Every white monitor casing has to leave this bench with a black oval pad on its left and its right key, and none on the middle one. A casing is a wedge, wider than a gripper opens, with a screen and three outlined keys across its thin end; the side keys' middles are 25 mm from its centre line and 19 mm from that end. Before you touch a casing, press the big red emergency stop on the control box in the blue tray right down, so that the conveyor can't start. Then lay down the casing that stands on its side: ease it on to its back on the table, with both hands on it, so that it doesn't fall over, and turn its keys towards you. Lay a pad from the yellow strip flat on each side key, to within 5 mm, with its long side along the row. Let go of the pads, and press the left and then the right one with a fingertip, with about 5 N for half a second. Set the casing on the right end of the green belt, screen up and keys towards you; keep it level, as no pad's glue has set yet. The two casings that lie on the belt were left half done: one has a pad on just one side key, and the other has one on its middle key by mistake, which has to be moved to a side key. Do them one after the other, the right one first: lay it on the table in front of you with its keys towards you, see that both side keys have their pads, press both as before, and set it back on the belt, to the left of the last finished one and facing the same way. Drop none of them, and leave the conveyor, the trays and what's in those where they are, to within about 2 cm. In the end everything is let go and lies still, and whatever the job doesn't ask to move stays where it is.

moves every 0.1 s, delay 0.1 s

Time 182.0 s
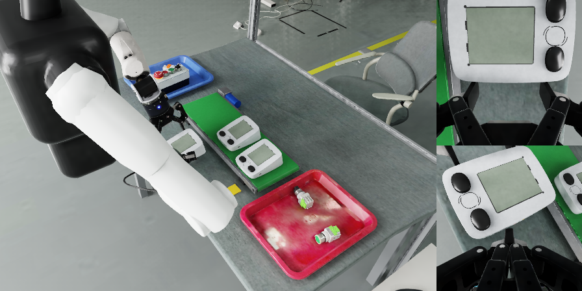C544 R479708442525573564594465503000e497645357 L467705469532594491581478555078e415636524

R496487508503498500500e498502499 L506490493498501497500
R495492508503498501500e496504499 L504495493498501498500e498504498
R493494507503499501500 L503496491497502498500e498504498
R493494507503498501500 L503497491497501498500
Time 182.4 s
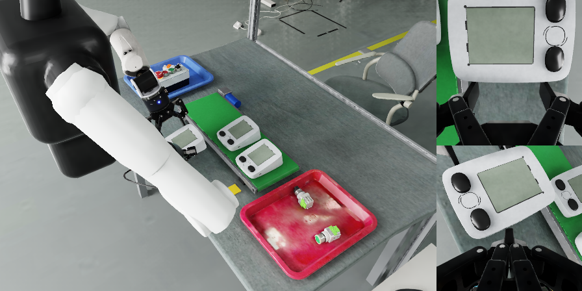C544 R480705442525573564594465503000e497645356 L468702469533594491580477555078e415634525

R493493507503498501500 L503496492498501498500
R493493507503498501500 L503496492
R493493507503498501500 L503496492498501499500
R493493507503498501500 L503496492498501499500
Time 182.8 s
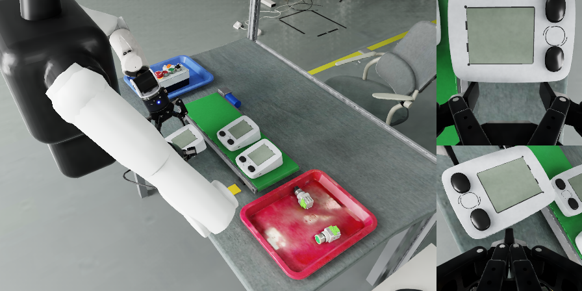C544 R480705442525573564594465503000e497645356 L468702469533594491580477555078e414635525

R494494507503498501500 L503496492497502498500
R494494507503498501500 L503497492497502498500
R494493507503498500500 L503497492498501498500
R494493507503498500500 L503496492
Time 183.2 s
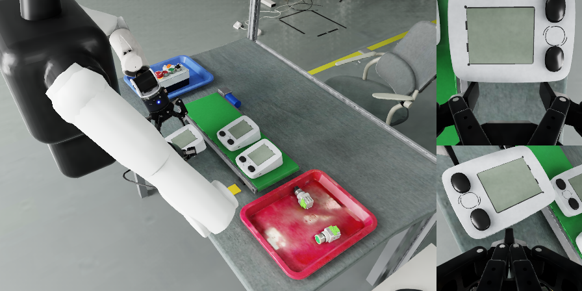C544 R480705442525573564594465503000e497645356 L468702469533594490580477555078e414635525

R493494507503498501500 L503496492
R493494507503498501500 L503497492497501499500
R493494507503498501500 L503497492497501499500
R494494507503498501500 L503496492498502498500
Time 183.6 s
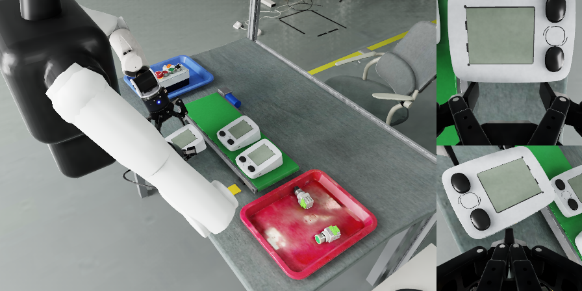C544 R480704442525573564594465503000e497645356 L468702469533594491580477555078e414635525

R494494507503498501500 L503496492498502498500
R494494507503498501500 L503496492498501498500
R490494521503498501500 L499496505498501498500
R485494535503497500500 L494497519497501498500
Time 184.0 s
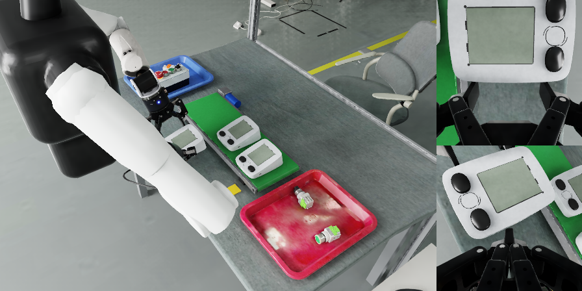C544 R480705443525573564594465503000e497645358 L468702470533594491580477555078e413634526

R483492544504497500500 L492497529
R483491545504497501500 L492497530499499499500
R486491534503497501500 L495497519
R492491534503497501500 L501497519
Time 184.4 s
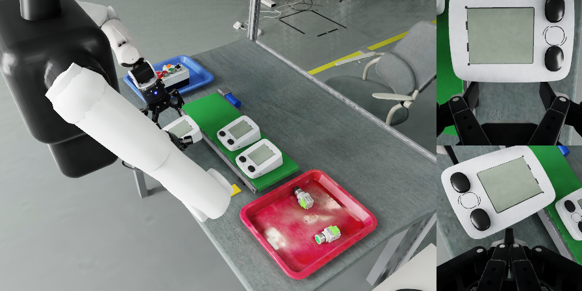C544 R476705456525573564594465504000e495649369 L464703482533594491580477556078e405629532

R498492540503497501500 L507497524497501499500
R498490535504497500500 L508496520
R506490531504498500500 L515496516
R515492531503498500500e500499514 L524497516
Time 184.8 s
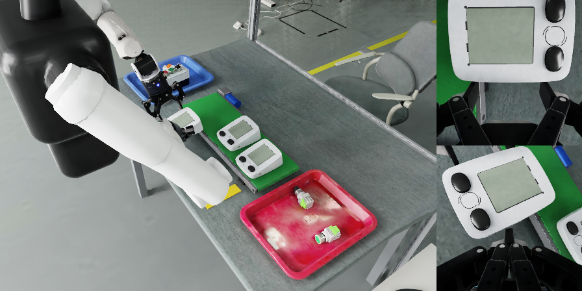C544 R478705466523573564594466505000e494650377 L465703493533594490580478556078e402625535

R513491526504498500500e500499511 L522496511
R514493522503499501500 L524497507e509502497
R520494524 L530497509e514503495
R516492521503499499500 L525497505
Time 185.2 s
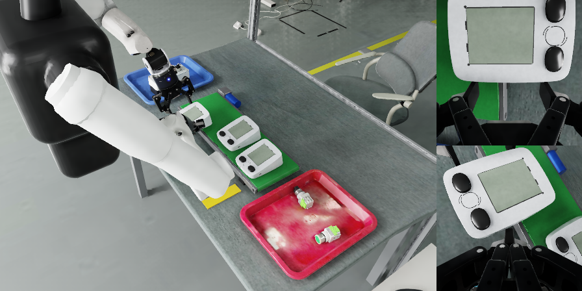C544 R486705474523573565594466505000e495648381 L473703501533594490580478556078e405624534

R516493521503498499500 L525497506
R521494524502498501500 L530498509
R518492521 L527495505
R516493520 L525496505
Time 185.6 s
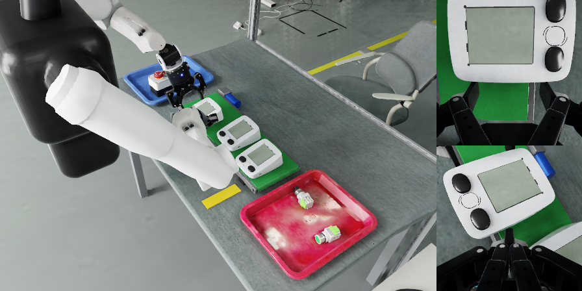C544 R496704481523572565594466505000e497646385 L483703507533594490579478557078e412623533

R516494521502498500500 L526498506
R517493521503499499500 L526497505
R510499516 L519503501
R503505512 L513508497
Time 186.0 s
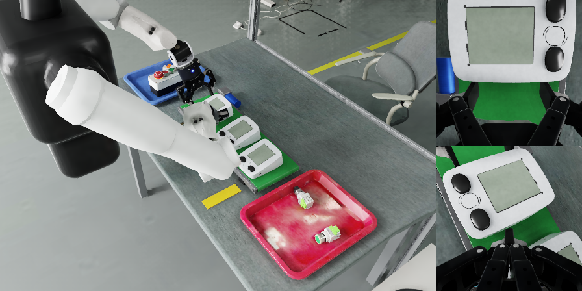C544 R504704486524572566594465504000e498644389 L491703513534594490579477557078e418623530

R498504509 L508507494
R495501507 L504504492
R493500506 L502503492
R493500505 L501503492
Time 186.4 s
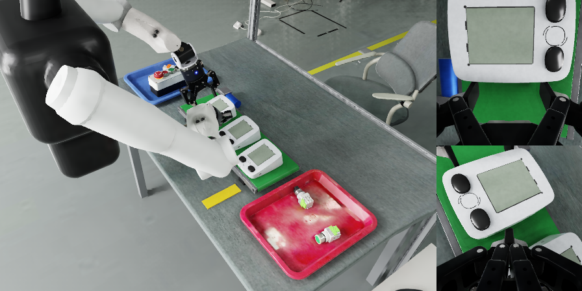C544 R506707488524571566593465504000e497644391 L494705514534594491579477557078e420624528

R493500505 L501504492
R494500504 L501503494e504496500
R495500502 L500501495e504494501
R497499501 L501499497
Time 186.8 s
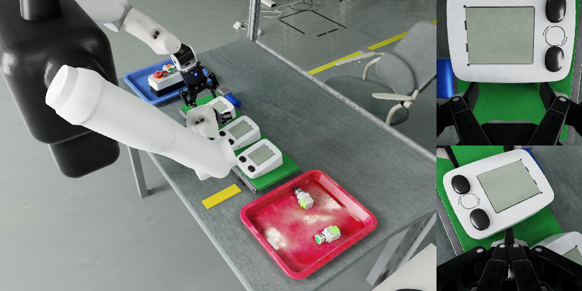C544 R506708488524571566594465504000e497645391 L493707514534594490579478557078e421624528

R498500499 L500500498
R499499497 L499500501
R500499496 L497500504
R502500496 L497500505
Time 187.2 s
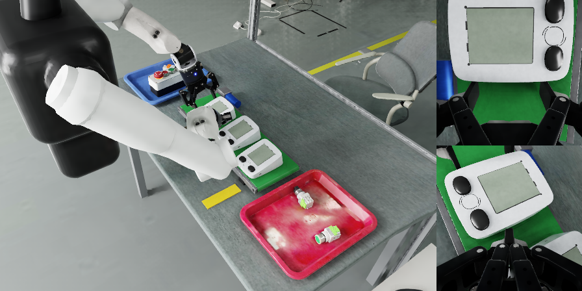C544 R506708487523571567594465505000e497645390 L493707514534593488580478556078e421623529

R501500498 L498500503
hold
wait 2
R496489491 L496488502
R494479483 L492477502
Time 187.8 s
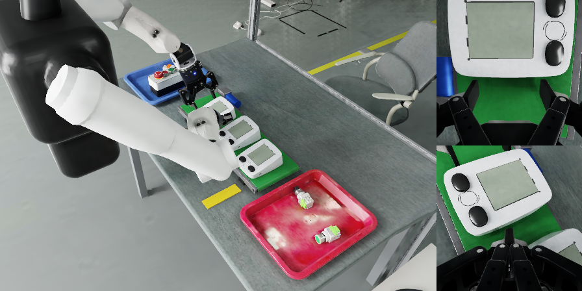C544 R506707486522571567594465505000e498644388 L492706515534593488580478556078e419622530

R493474473 L487467504501499498500
R490471467500499499500 L483463502502499497500
R489480465499499499540 L478471499503499495510
R488490466499499499540 L476481494504500493510
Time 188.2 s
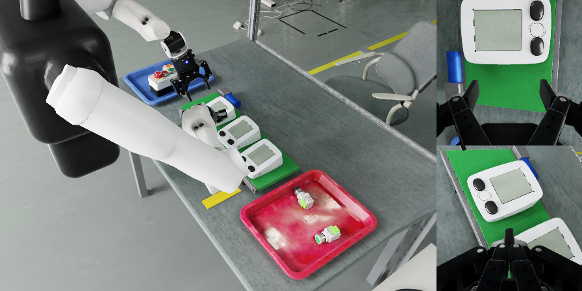C544 R501696475522570568593465506005e502641377 L486694514537592490579474556080e411616536

R487495471499499499540 L475489492504500495506
R487496470499499499540 L473492490504500495500
R485495468499498499540 L472493488504500493500
R487497469499499499531 L472495489504500494500
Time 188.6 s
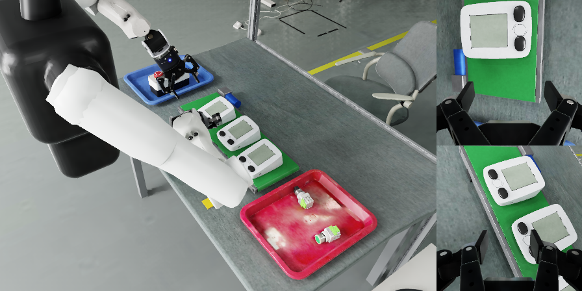C544 R495693463522570568593463508065e504640367 L477688510546589496576462553087e400614539

R488497472499499499515e495500475 L473495489504500495500
R487497473499499499505 L476495489503500495500
R489498476 L479496490502500496500
R491499481499500500500 L482497493502500497500
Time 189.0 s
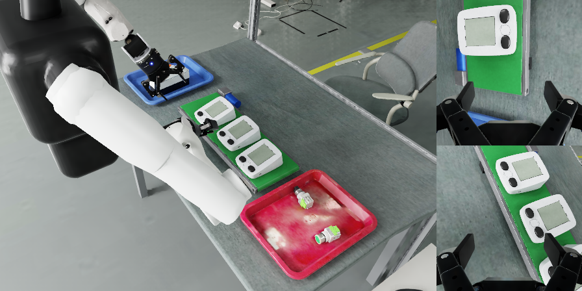C544 R490690452522570568592461510087e503639358 L467685505554584501572453550087e391614540

R495500489 L489499496
R495500491499499500500 L491500497501499499500
R495498490 L492498496502499497500
R495499490 L491499495
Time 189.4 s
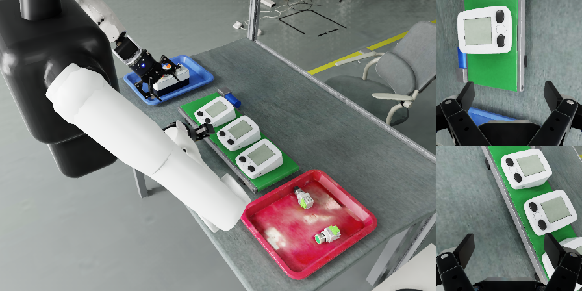C544 R488690447522571567592461511087e502638354 L463684504557582504570449549087e387614540

R496500492 L492500496500500499500
R496500493500500499500 L494500497
R497499493 L494500497501500499500
R496500492 L494499498
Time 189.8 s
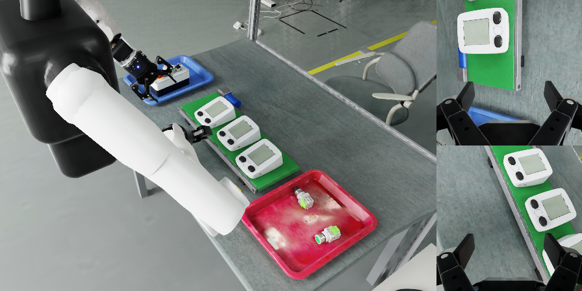C544 R487689445522570567591460511087e502638351 L460683502559580505569446549087e385615540

R497500493 L493499497501500499500
R498501496 L496499499
R499500498 L498501499
hold
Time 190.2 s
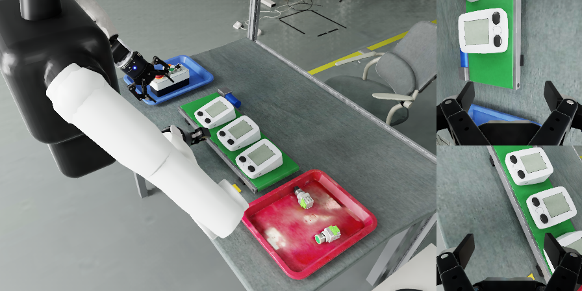C544 R486689443522570567591460511087e501637350 L459683501560580506568445548087e384615540

hold
hold
hold
hold
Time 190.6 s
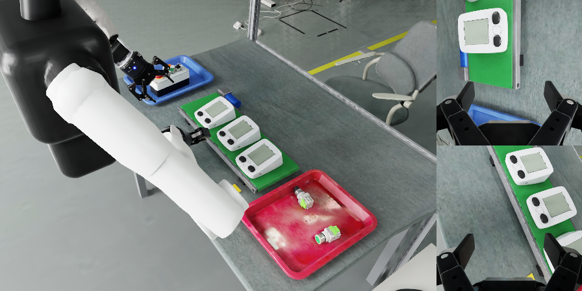C544 R486689442522570567591460511087e501637350 L459683501560580506568445548087e384615540

hold
hold
hold
hold
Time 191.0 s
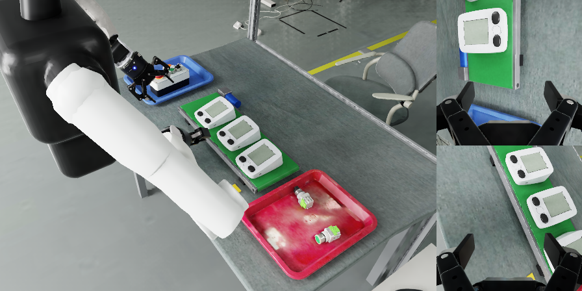C544 R486689442522571567591460511087e501637350 L459683501560580506568445548087e384615540

hold
hold
hold
hold
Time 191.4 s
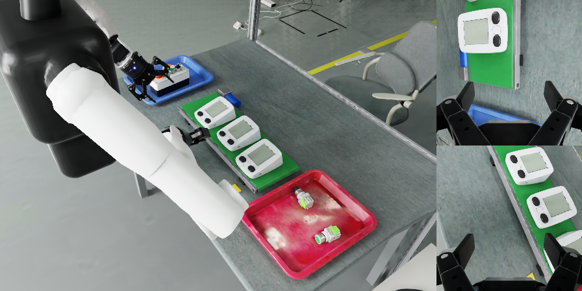C544 R486689442522571567591460511087e501637350 L459683501560580506568445548087e384615540

done
